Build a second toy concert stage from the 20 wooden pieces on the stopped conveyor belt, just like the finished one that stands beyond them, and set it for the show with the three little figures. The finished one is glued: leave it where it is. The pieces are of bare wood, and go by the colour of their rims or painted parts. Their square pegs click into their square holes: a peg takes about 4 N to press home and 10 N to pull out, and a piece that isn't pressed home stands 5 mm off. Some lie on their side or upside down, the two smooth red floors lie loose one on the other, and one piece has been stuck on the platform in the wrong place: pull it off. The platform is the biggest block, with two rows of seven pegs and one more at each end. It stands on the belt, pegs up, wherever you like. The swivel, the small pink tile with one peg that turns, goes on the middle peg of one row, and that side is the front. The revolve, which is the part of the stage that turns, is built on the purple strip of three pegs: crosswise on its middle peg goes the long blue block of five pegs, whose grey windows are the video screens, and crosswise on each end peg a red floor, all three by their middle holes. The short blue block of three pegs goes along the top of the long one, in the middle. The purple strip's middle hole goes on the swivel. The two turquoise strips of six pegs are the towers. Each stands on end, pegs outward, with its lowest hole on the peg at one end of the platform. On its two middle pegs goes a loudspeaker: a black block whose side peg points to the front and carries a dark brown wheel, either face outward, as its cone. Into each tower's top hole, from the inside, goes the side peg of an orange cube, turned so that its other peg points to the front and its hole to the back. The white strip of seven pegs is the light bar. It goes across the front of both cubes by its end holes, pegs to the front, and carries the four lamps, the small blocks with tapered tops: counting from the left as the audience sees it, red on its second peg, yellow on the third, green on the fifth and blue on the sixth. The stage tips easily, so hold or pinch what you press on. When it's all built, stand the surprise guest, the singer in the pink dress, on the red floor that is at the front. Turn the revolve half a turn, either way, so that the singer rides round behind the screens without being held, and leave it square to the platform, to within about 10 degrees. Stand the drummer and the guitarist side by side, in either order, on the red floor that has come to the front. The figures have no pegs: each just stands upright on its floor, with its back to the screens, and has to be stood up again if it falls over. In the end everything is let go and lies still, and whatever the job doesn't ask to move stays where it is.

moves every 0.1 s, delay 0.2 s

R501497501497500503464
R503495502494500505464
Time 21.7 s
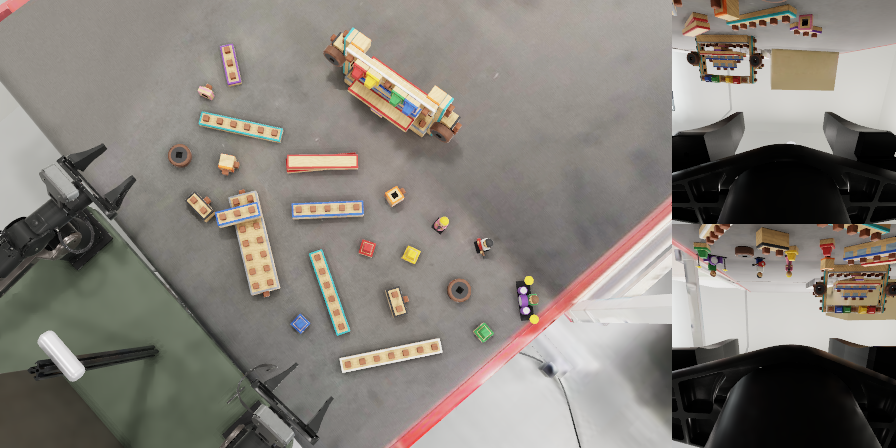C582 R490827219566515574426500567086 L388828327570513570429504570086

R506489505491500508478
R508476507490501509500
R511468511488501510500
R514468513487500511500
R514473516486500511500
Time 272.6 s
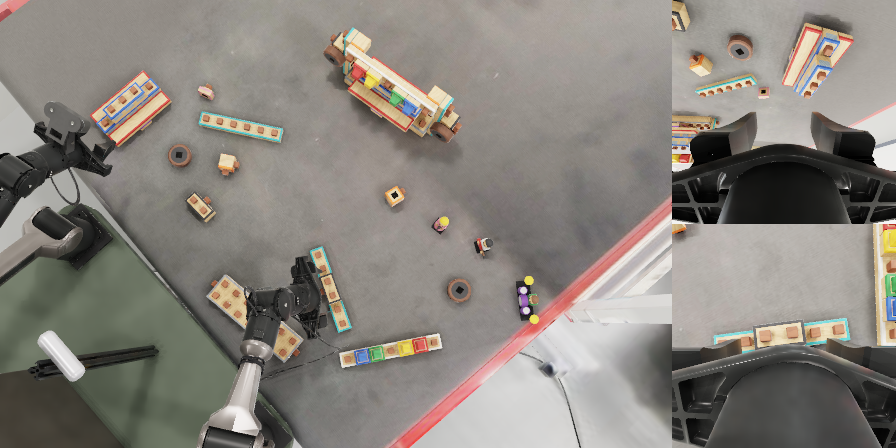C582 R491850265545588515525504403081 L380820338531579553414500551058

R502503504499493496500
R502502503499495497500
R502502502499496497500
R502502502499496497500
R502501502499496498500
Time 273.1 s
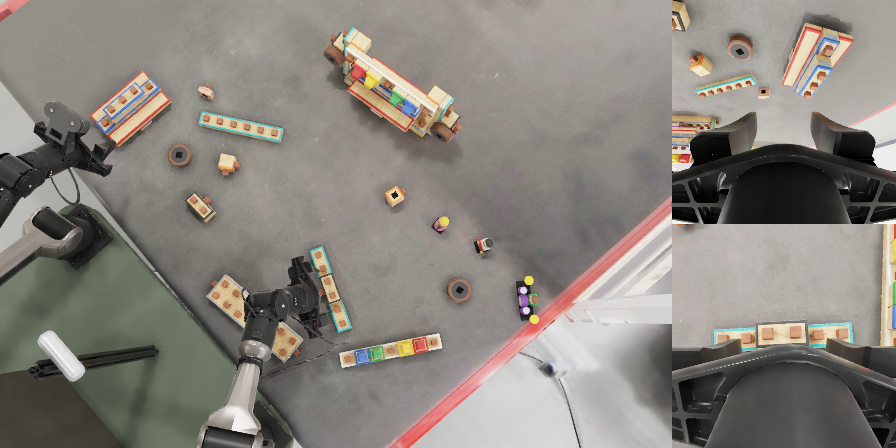C582 R491851265546587517530503405081 L380820338531579553414500551058

R502501502500497498500
hold
hold
hold
hold
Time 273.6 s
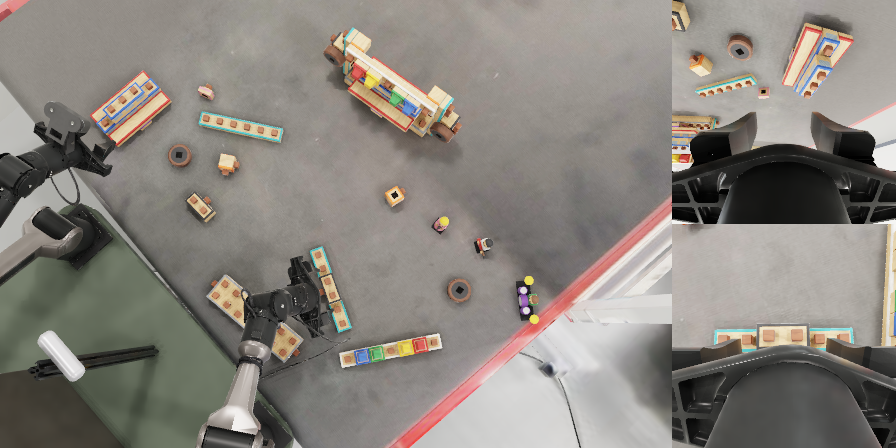C582 R492851266547586519534502406081 L380820338531579553414500551058

hold
R503509502
R506516503499499500500
R506517503
R507516501
R507514500
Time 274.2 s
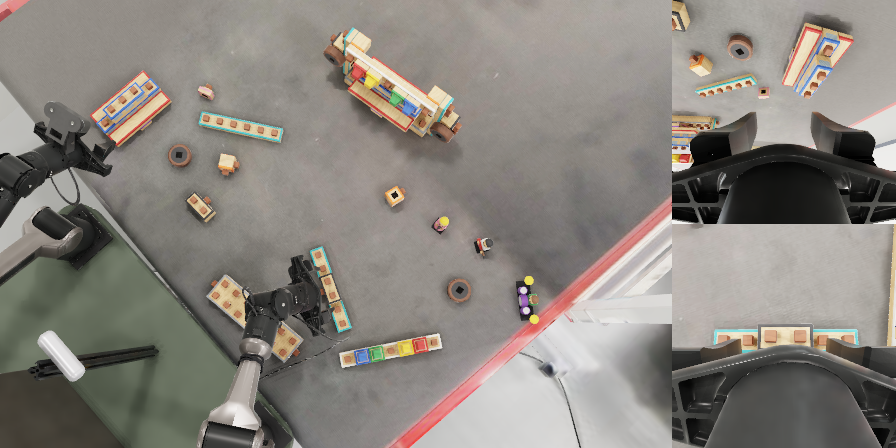C582 R492855267547586519536502407081 L380820338531579553414500551058

R507513500
R506511500
R505508499
R505507499
R505508499
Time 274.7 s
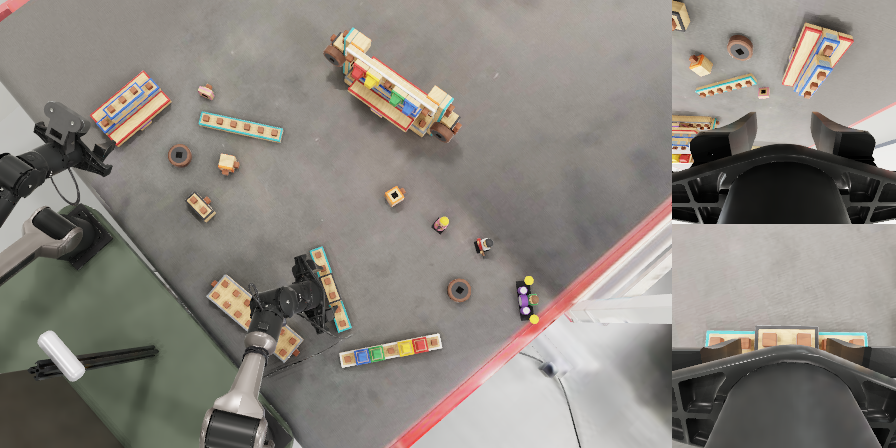C582 R493859267547586520536502407081 L380820338531579553414500551058

R505509499
R505508498
R504505498
R504502498
R503501498
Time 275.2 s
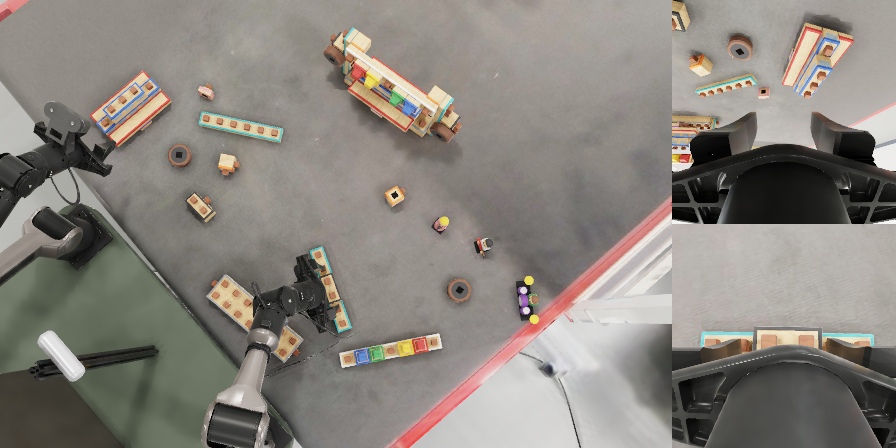C582 R494862268547586520536502407081 L380820338531579553414500551058

R503501497
R503501497
R503501497
R502500498
hold
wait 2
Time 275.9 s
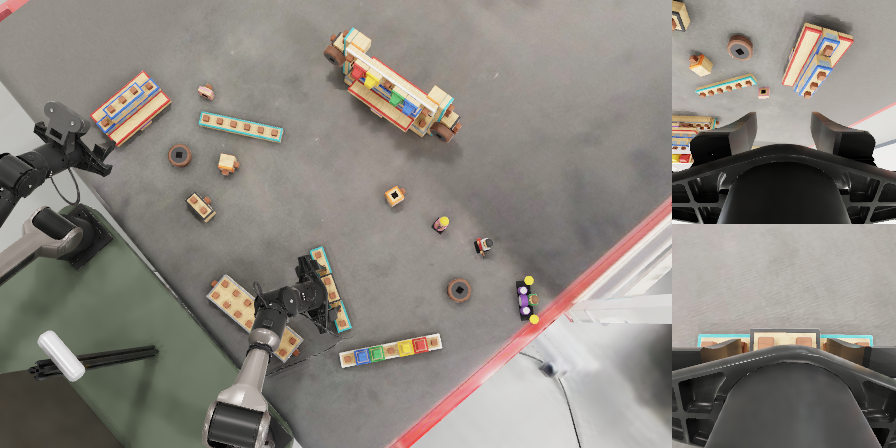C582 R495863267547586519535502407081 L380820338531579553414500551058

R500500500500500500468
R500500500500500500468
R500500500500500500482
R500500500500500500487
R500500500500500500487
R500500500500500500487
